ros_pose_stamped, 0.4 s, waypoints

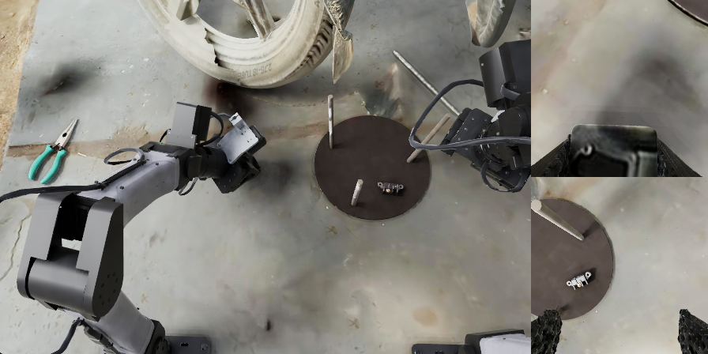R 296 -254 217, 28 -8 -96, -55 -83 -9, 73. L 366 121 33, 30 -54 -79, -82 -56 7, 44. Camera -2 6 854, 38 9 -92, 3 -100 -8
right_pose: {position: {x: 0.2956, y: -0.2541, z: 0.2175}, orientation: {x: -0.946, y: 0.290, z: -0.145, w: 0.005}}
right_gripper: {position: 0.0729}
left_pose: {position: {x: 0.3656, y: 0.1207, z: 0.0330}, orientation: {x: 0.842, y: -0.430, z: 0.270, w: 0.180}}
left_gripper: {position: 0.0438}

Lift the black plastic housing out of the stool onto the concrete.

right_pose: {position: {x: 0.3030, y: -0.2325, z: 0.1832}, orientation: {x: -0.898, y: 0.426, z: -0.109, w: -0.004}}
right_gripper: {position: 0.0655}
left_pose: {position: {x: 0.3863, y: 0.1833, z: 0.0476}, orientation: {x: 0.840, y: -0.413, z: 0.312, w: 0.163}}
left_gripper: {position: 0.0000}
